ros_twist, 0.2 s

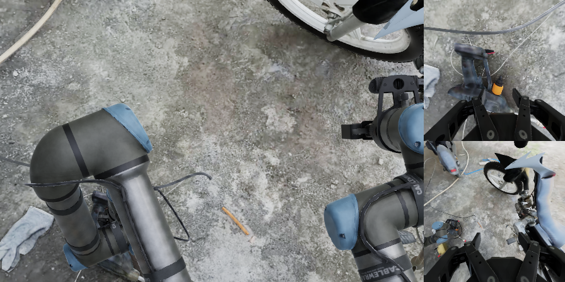R 370 -282 802, 47 -1 -88, 1 -100 2, 87. L 437 280 88, 1 7 -100, -16 -99 -7, 67. Camera -230 60 1984, 45 -2 -90, -4 -100 0

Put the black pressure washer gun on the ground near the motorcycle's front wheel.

right_twist: {linear: {x: 0.000, y: 0.000, z: 0.000}, angular: {x: 0.00, y: 0.00, z: 0.00}}
right_gripper: {position: 0.087}
left_twist: {linear: {x: 0.001, y: 0.014, z: -0.053}, angular: {x: 0.00, y: 0.00, z: 0.02}}
left_gripper: {position: 0.068}
